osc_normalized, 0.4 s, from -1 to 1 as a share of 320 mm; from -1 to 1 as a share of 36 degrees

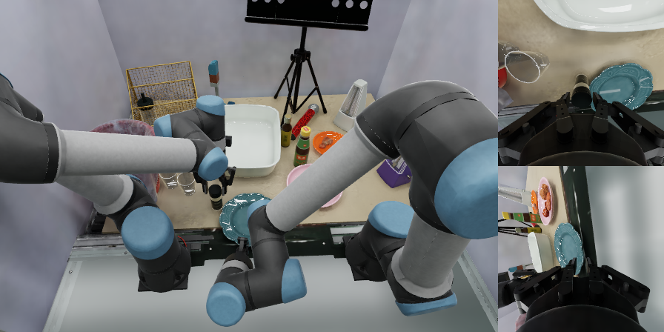R 8 74 64, 72 -14 -68, -67 13 -73, 22. L 209 159 95, -26 4 -97, -15 -99 0, 47. Camera -386 72 867, 67 -3 -75, -5 -100 -1

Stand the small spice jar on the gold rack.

[0.000, 0.000, 0.000, 0.000, 0.000, 0.000, 0.48, -0.001, -0.002, -0.001, -0.001, -0.002, 0.000, -0.01]
